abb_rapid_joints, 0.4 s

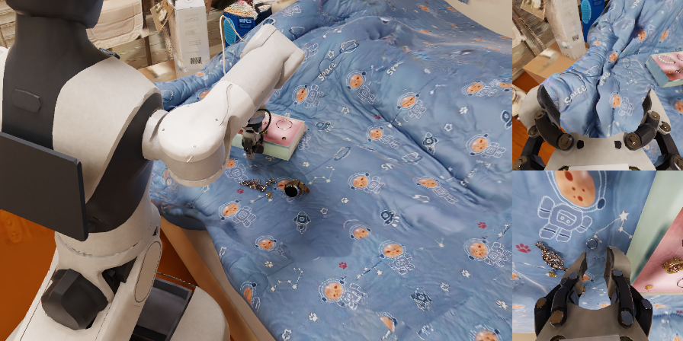R joints 13 -79 -64 -74 -6 -32 29, 469 -160 45, 3 1 -100, 100 5 3, 25. L joints 112 -81 -89 -123 78 -4 -26, 456 230 216, 95 -17 -25, -17 -99 3, 126. Camera -601 -613 1041, 68 28 -67, 38 -93 0
T_ROB_R: MoveAbsJ [12.7,-79.5,-63.5,-74.3,-5.9,-31.8,29.2], vmax, fine, tool0;
T_ROB_R: g_MoveTo 24.8;
T_ROB_L: MoveAbsJ [111.7,-81.1,-89.0,-123.1,77.7,-3.7,-26.4], vmax, fine, tool0;
T_ROB_L: g_MoveTo 126.2;

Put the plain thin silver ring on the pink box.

T_ROB_R: MoveAbsJ [11.0,-79.3,-63.9,-73.9,-6.2,-30.9,28.9], vmax, fine, tool0;
T_ROB_R: g_MoveTo 25.4;
